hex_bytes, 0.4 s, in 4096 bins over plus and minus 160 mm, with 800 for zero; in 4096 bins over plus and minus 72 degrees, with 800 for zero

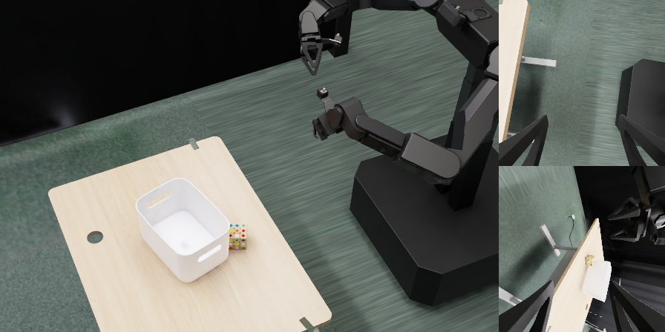R 210 1561 1924, 9 44 -89, -4 -90 -44, 58. L 233 1584 1657, -27 87 42, 84 1 54, 74. Base. Camera 1799, 0 73 69, 100 0 0

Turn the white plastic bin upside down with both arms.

80080080080080080066D8008008008027FF7FC3F98B9803803
